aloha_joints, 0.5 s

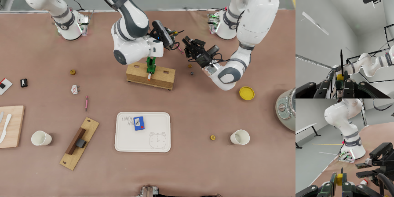R joints 64 23 -14 -106 83 107 -106, 235 132 274, -62 69 -37, 79 55 -29, 11. L joints -26 34 12 -131 -72 57 -83, 238 197 232, -61 -70 36, 3 -48 -88, 16. Camera 852 20 1050, -33 -2 -94, -1 100 -2
[-0.461, 0.588, 0.212, -2.287, -1.255, 1.003, -1.443, 0.19, 1.109, 0.397, -0.242, -1.847, 1.444, 1.866, -1.851, 0.13]

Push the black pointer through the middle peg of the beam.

[-0.526, 0.447, 0.202, -2.317, -1.150, 1.077, -1.206, 0.71, 1.107, 0.347, -0.252, -1.901, 1.372, 1.795, -1.934, 0.00]
